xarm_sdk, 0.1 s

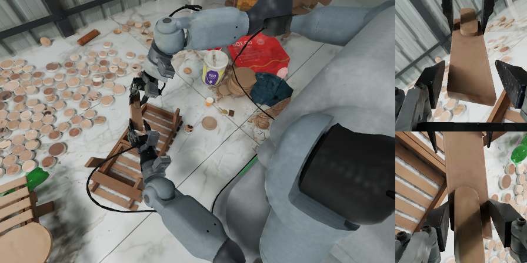R 516 208 301, 10 52 -85, 36 77 52, 42. L 458 246 281, 93 -37 -7, -35 -78 -52, 56. Camera 84 395 933, 25 -40 -88, -69 -71 13
right.set_servo_cartesian([516.0, 208.3, 300.6, 148.5, -6.2, 158.6])
right.set_gripper_position(348)
left.set_servo_cartesian([458.2, 245.9, 281.3, -97.9, -58.4, -105.0])
left.set_gripper_position(471)

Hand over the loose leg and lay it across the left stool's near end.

right.set_servo_cartesian([515.9, 208.2, 300.5, 148.6, -6.2, 158.6])
right.set_gripper_position(229)
left.set_servo_cartesian([459.3, 246.0, 280.2, -97.6, -58.5, -105.4])
left.set_gripper_position(233)
